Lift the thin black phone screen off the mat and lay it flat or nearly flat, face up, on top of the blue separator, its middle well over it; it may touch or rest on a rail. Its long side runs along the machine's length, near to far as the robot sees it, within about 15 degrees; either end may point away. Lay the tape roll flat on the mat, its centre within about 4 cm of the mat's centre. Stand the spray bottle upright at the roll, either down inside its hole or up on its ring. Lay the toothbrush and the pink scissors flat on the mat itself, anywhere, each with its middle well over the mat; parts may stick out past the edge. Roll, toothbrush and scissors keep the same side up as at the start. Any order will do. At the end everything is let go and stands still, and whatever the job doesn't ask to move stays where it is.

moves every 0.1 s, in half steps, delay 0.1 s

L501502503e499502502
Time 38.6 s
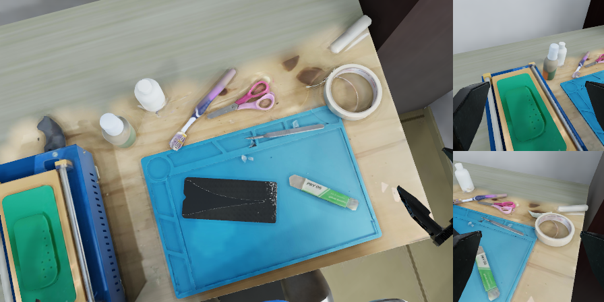C579 R567647270440527575578499563082e587663208 L436630231506527596600499494082e449646164

L502506505500504500500e496506505
L507512511500510500500e492510510
L512520519498516499500e488514515
L518526528497520501500e484516522
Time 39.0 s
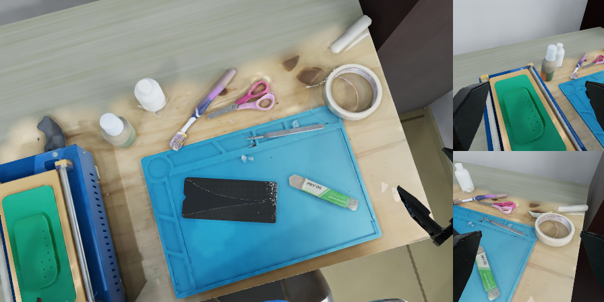C579 R567647270440527575578499563082e587663208 L436631232509526596600498491082e448648165

L524530534495524502500e480518527
L529534536494528504500e478520532
L536536541493534508500e477520539
L544538544491538512500e476518542
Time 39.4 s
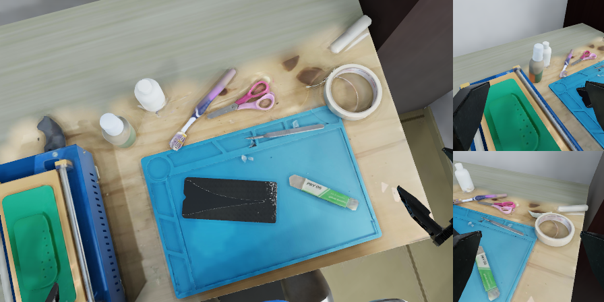C579 R567647270440527575578499563082e587663208 L440635238523526594597499477082e445651170

L550538544490540516500e477514547
L556538540491542520500e478512549
L559538536489542524500e478508549
L562538533490544528500e480502550
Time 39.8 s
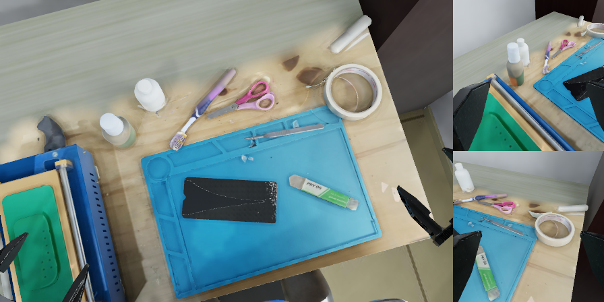C579 R567647270440527575578499563082e587663208 L449640245542531585588506454082e441654178

L560536528488544532500e481496551
L558536521489542536500e482492549
L551534517488538538500e485488548
L545534510488536538500e489484543
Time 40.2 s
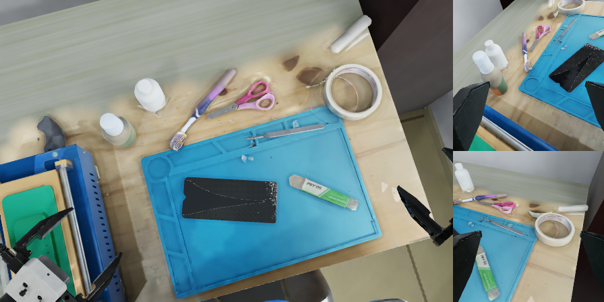C579 R567647270440527575578499563082e587663208 L460645250556543571571519432082e437654188

L536532507488532538500e490482539
L529530502488528538500e492482533
L523526500491524535500e493482530
L518522498493520531500e496484522
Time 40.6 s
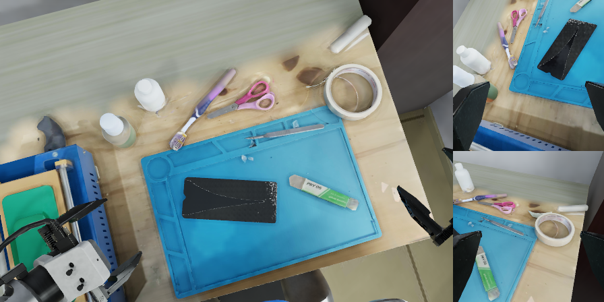C579 R567647270440527575578499563082e587663208 L467650251558559556551528419082e435652195

L511518498494516528500e496486518
L507512498496512522500e498486512
L503508499499506515500e498492506
L500504500499502508500e499494502
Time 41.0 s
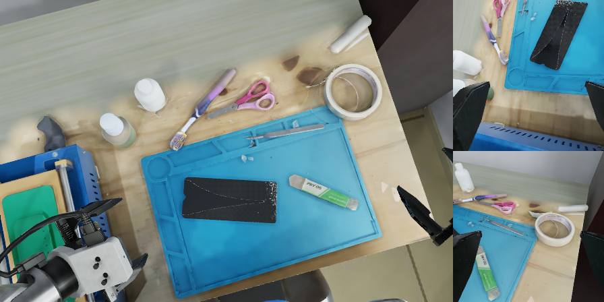C579 R567647270440527575578499563082e587663208 L469653251554568549539531413082e435650198

L498498499502502507500
hold
L497496501
L497496501
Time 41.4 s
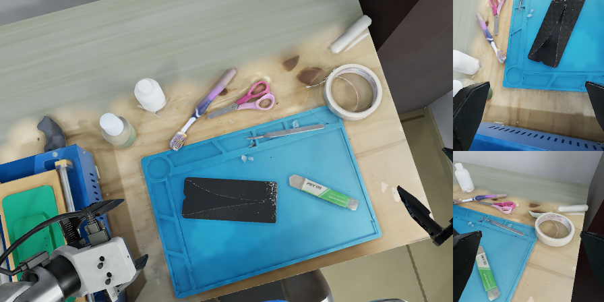C579 R567647270440527575578499563082e587663208 L469653251553570548537532413082e435649198

L499496502
hold
hold
hold
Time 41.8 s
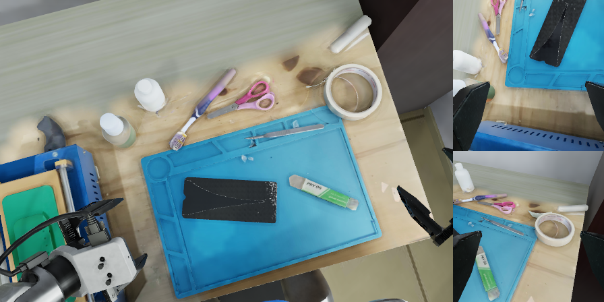C579 R567647270440527575578499563082e587663208 L469653251552570548536533413082e435648198

hold
L516510504490504509500
L531522509482510521500
L543536509473514528500
L545550510466514528500e508440567
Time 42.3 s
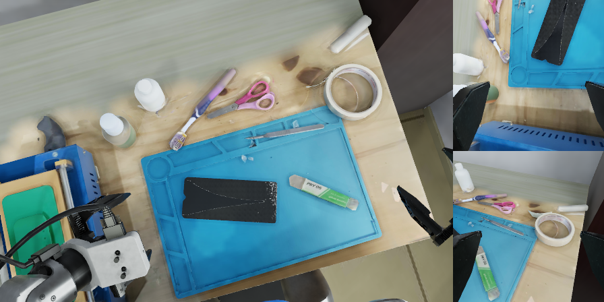C579 R567647270440527575578499563082e587663208 L472652253546576546529535411082e435642202

L543560509462512529500e516460591
L539566510459510532500
L536560513465508536500
L534548519473506539500
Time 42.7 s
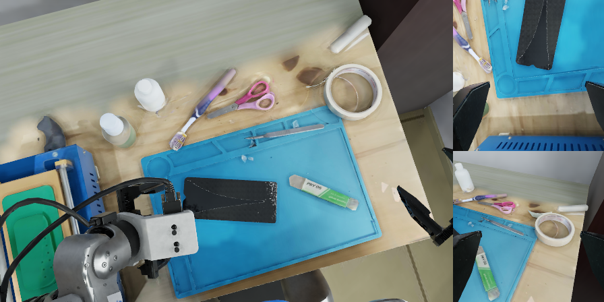C579 R567647270440527575578499563082e587663208 L482659255534590527513524404082e438633217

L535542521477504540500
L536536524481504540500
L539532523485504541500e587450566
L542526524487502540500e597450555
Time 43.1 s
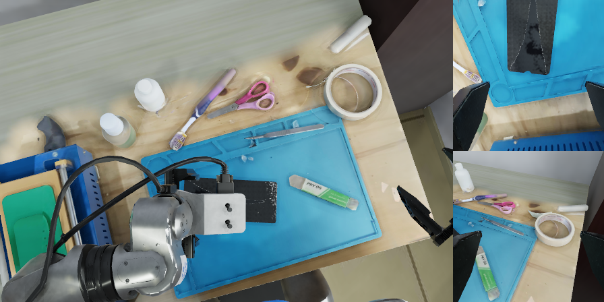C579 R567647270440527575578499563082e587663208 L489666259512598514501514401082e451626233

L545524516485502541500
L545522516487500540500
L527512512494498528500
L524508511496496522500
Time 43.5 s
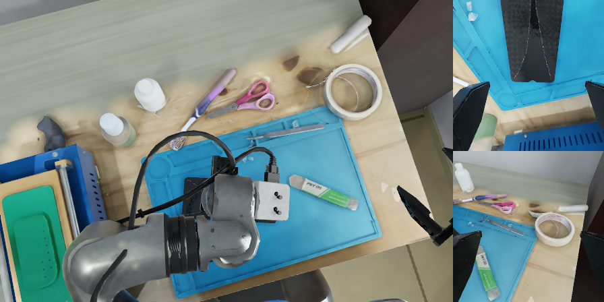C579 R567647270440527575578499563082e587663208 L498670261487599506494505400082e469619242

L527506508498498523500
L533506508497500525500e582480498
L521502508500498517500e558480492
L514508503500496513500
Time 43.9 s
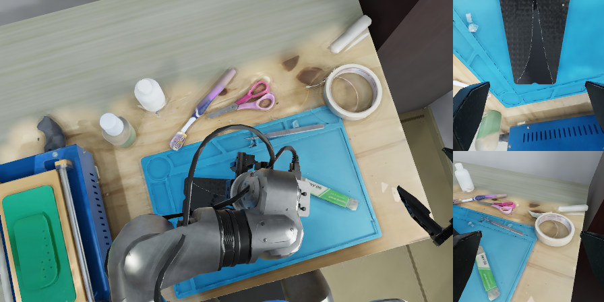C579 R567647270440527575578499563082e587663208 L503672262473596504493503400082e481618243

L510514502498496512500
L510512502499498515500
L509510503502498513500
L509508503502498513500
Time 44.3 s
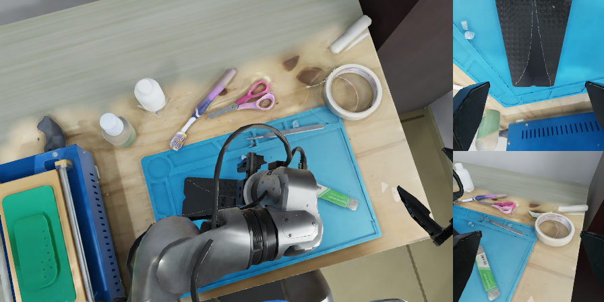C579 R567647270440527575578499563082e587663208 L505674262466594502494500400082e488618242

L509508505502498513500e543498488
L506504506502498511500e535494487
L501504503
hold
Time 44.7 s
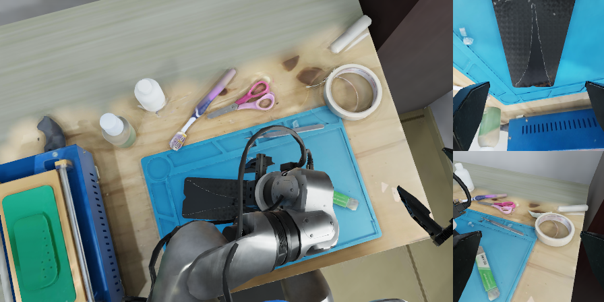C579 R567647270440527575578499563082e587663208 L506676262459591502495500400082e494618241

hold
hold
hold
hold
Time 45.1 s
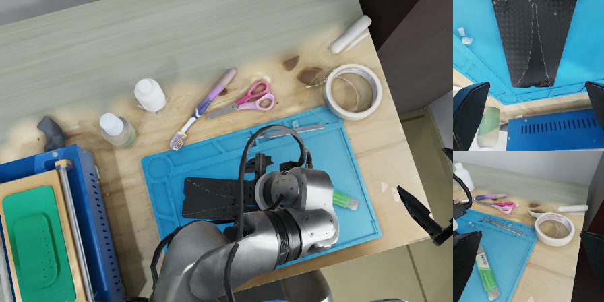C579 R567647270440527575578499563082e587663208 L506676262459591501495500400082e495618241

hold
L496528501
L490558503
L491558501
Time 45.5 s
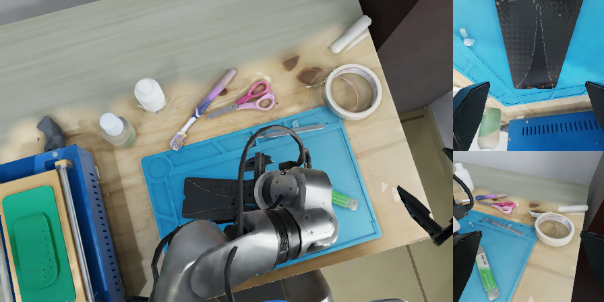C579 R567647270440527575578499563082e587663208 L505679263459591502496500400082e495620242

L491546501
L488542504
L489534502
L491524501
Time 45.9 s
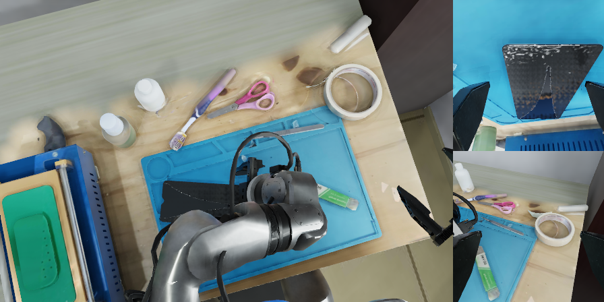C579 R567647270440527575578499563082e587663208 L504688263459591501496500400082e493627245

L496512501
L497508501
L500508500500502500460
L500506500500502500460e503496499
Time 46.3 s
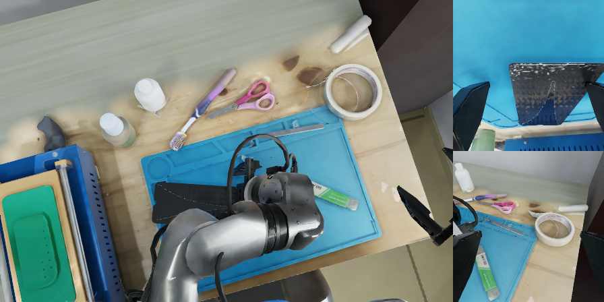C579 R567647270440527575578499563082e587663208 L503690262458591501497500400075e493628245

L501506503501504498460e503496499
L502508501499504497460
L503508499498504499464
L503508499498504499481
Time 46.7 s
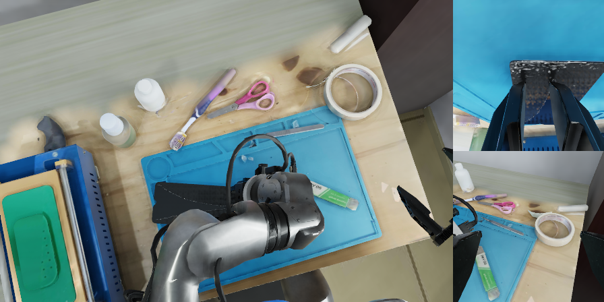C579 R567647270440527575578499563082e587663208 L502690263458591502498501400010e493628245

L503508499
L503506497
L503506497
L503506497
L503490497
L503474499
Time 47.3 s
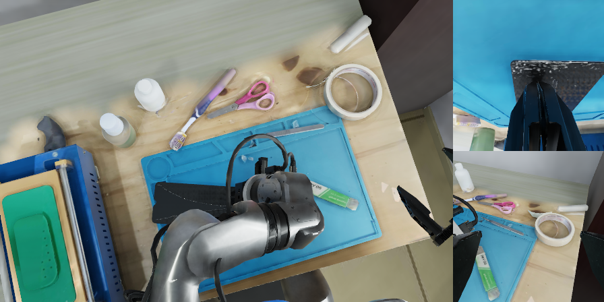C579 R567647270440527575578499563082e587663208 L502690263458591502497501400000e493627245

L490440492
L476416489
L482442485
L495480485
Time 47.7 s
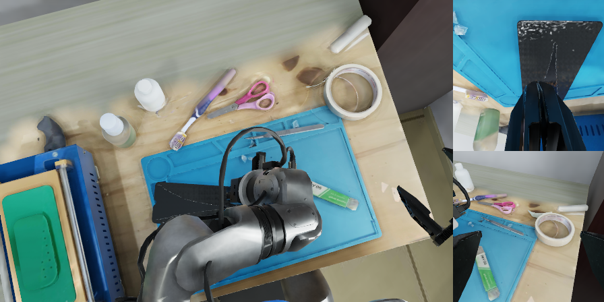C579 R567647270440527575578499563082e587663208 L500679264458591504496503400000e491619243

L502498490
L501498496
L501498496
hold
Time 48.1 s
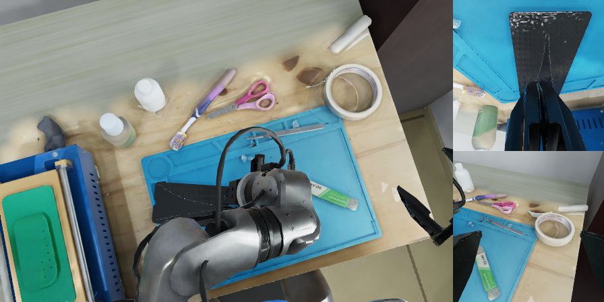C579 R567647270440527575578499563082e587663208 L500678262458591502495500400000e490617242

hold
hold
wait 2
L489496496500500500540
L481494495500500500540
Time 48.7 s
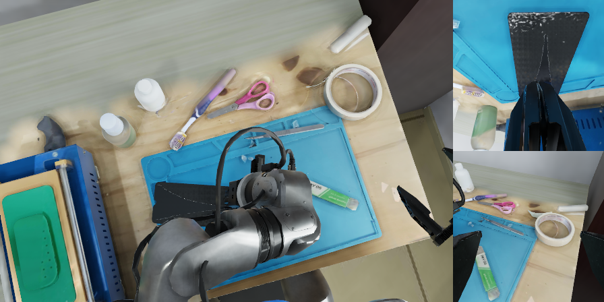C579 R567647270440527575578499563082e587663208 L500678262459591502496500400006e489617242

L477494494500502500540
L482496496500502500540
L485496495500502500537
L487496495502502501520
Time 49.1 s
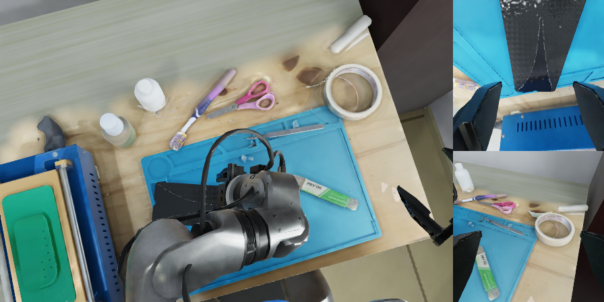C579 R567647270440527575578499563082e587663208 L496677261459591501496500400068e486615241

L484496496502502501506
L484496496
L491498497
Le505490493
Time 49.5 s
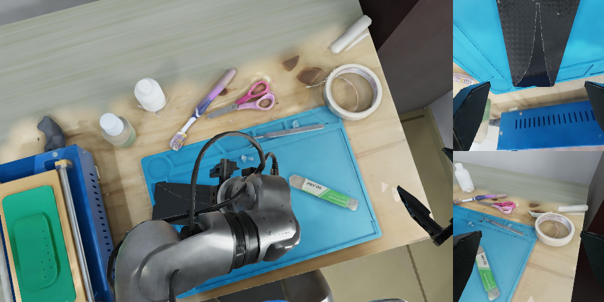C579 R567647270440527575578499563082e587663208 L493676260459591502496500400081e483614241

Le508492495
hold
L499504502
L501504503
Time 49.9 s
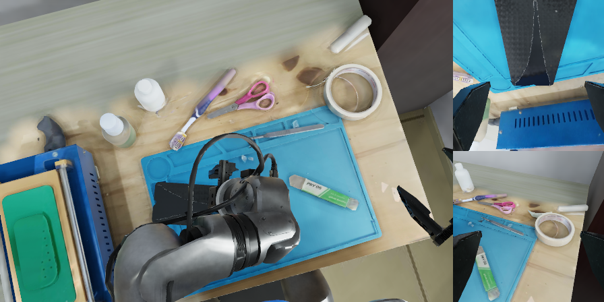C579 R567647270440527575578499563082e587663208 L493675260459591502495500400081e483613240

L501504503
hold
hold
L496530501
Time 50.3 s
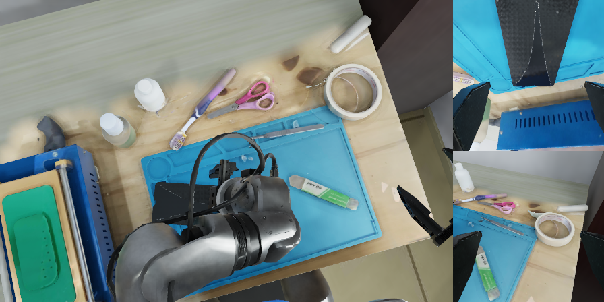C579 R567647270440527575578499563082e587663208 L493676260459591502495500400081e483614241

L493560502
L492558499500502500500
L492544499
L489538500
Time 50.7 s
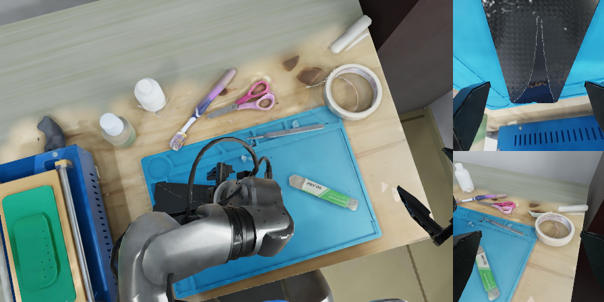C579 R567647270440527575578499563082e587663208 L492685260459591502495500400081e482621244

L492532499
L494522500e504506501
L496510501e507494498
L499506497
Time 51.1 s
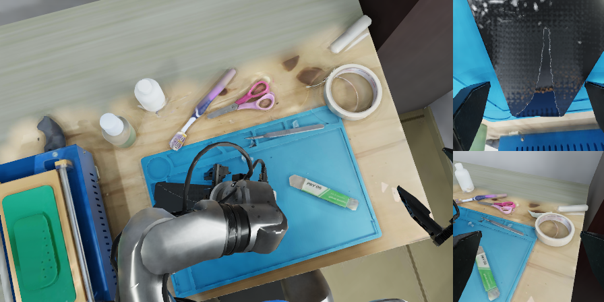C579 R567647270440527575578499563082e587663208 L490690261459591504494502400081e481624246

L499506496496500501460
L499506496497500501460
L501506498498502499460
L501506498498502499460
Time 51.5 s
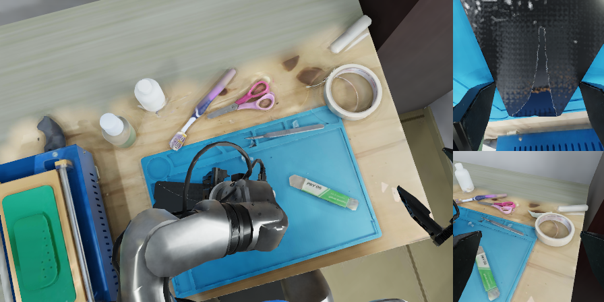C579 R567647270440527575578499563082e587663208 L490690261459591503495501400071e482623245

L501506498498502499460
L501488498
L501472498
L489440494
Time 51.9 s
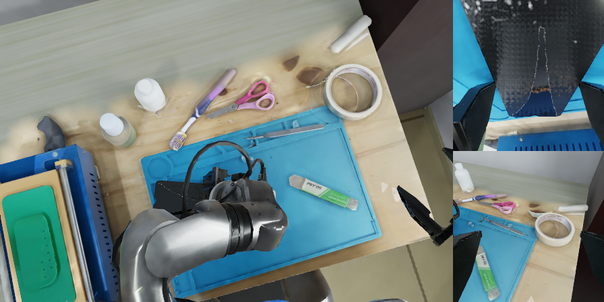C579 R567647270440527575578499563082e587663208 L490689261459591503494501400071e482622245

L476416489
L481442489
L491480488
L498500493
